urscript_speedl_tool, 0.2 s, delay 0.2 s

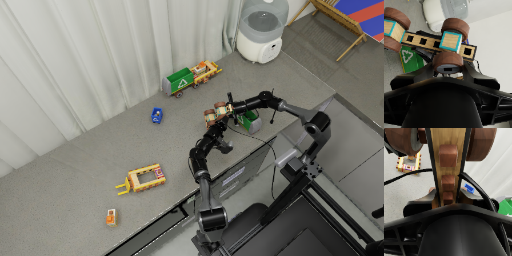R 136 1070 734, -95 28 -11, -22 -39 89, 31. L 139 1006 651, 54 18 82, 35 -94 -2, 51. Camera 1302, 0 85 52, 100 0 0

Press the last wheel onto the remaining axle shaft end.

speedl(in_tool([0.000, 0.000, 0.000, 0.00, 0.00, 0.00]), a=5) # right
rq_move(255) # right
speedl(in_tool([-0.006, -0.007, 0.013, 0.00, 0.00, 0.00]), a=5) # left
rq_move(225) # left
